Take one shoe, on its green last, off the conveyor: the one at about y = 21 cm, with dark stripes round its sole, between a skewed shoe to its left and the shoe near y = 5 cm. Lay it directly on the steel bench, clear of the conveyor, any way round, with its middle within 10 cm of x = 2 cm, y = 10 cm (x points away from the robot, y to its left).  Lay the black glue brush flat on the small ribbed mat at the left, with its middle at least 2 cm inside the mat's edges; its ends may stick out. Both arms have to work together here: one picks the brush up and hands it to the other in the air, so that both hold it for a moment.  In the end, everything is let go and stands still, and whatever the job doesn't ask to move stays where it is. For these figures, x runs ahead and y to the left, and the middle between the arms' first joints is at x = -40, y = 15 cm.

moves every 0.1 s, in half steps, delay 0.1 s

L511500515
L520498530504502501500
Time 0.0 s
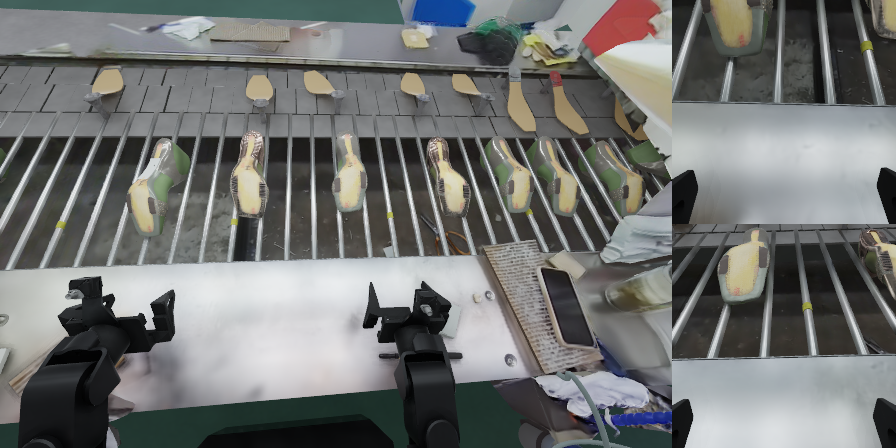C562 R540637295493535593600502506099e558636175 L426636286495560580600496508099e424636177

L545502564507504501500
L566502590507506501500
L581508602506510500500
L579514601506508502500
L572528598505508504500
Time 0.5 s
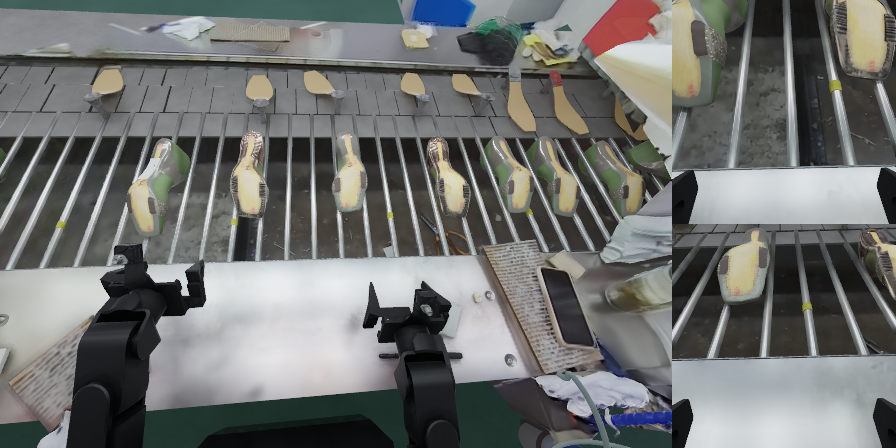C562 R540637295493535593600502506099e558636175 L438636306498553585600498504099e429635191

L578534597504510501500e513476587
L573542596503508503500e510472587
L573548593502508504500
L568550584500506503500
L566548574500508503500
